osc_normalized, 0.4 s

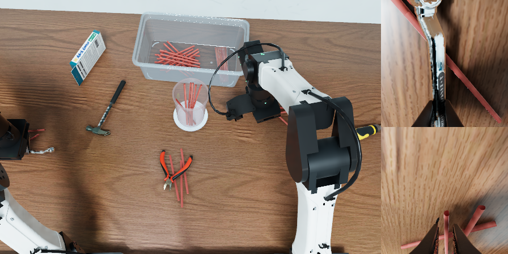R 419 -196 28, 5 -27 -96, 97 24 -2, 14. L 286 451 18, -2 -1 -100, 100 3 -2, 9. Camera 1 -2 858, 40 1 -91, 4 -100 0

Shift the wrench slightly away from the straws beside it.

[-0.018, -0.001, -0.056, 0.000, 0.000, 0.000, 0.72, -0.167, -0.004, 0.035, -0.007, -0.015, 0.216, 1.00]
